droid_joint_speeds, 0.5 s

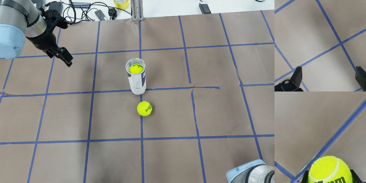R joints 17 -87 135 -140 -89 64, 238 -699 52, 0 0 -100, -68 73 0, 66. L joints -84 -103 -92 -74 90 36, 587 299 233, 0 -1 -100, -49 -87 0, 87. Camera 187 -29 799, 41 5 -91, -2 -100 -6

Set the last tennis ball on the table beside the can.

[0.00, 0.00, 0.00, 0.00, 0.00, 0.00, 0.71, 0.00, 0.00, 0.00, 0.00, 0.00, 0.00, 0.00]
